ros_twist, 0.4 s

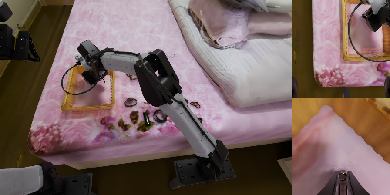R 465 174 28, 40 38 -83, 69 -72 0, 11. L 273 288 313, 46 -2 -89, -2 -100 2, 98. Camera -68 14 569, 59 -14 -80, -14 -99 7

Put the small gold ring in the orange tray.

right_twist: {linear: {x: 0.002, y: 0.006, z: -0.031}, angular: {x: 0.00, y: 0.00, z: 0.00}}
right_gripper: {position: 0.008}
left_twist: {linear: {x: 0.000, y: 0.000, z: 0.000}, angular: {x: 0.00, y: 0.00, z: 0.00}}
left_gripper: {position: 0.098}
